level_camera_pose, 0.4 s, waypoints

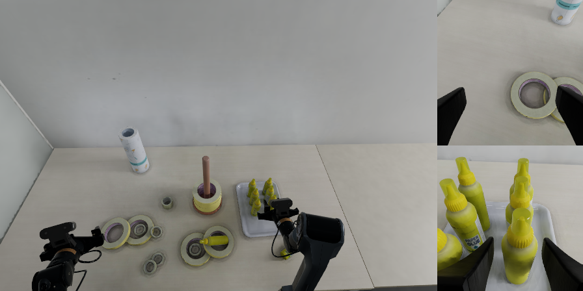R 243 897 472, -12 42 90, 99 0 14, 54. L -431 765 278, -29 66 70, 94 4 35, 99. Camera 963, 1 75 66, 100 -2 0
R561724368488542590599500514054 L392691320471566570594504535099

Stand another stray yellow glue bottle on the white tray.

R561721362488543589599500513055
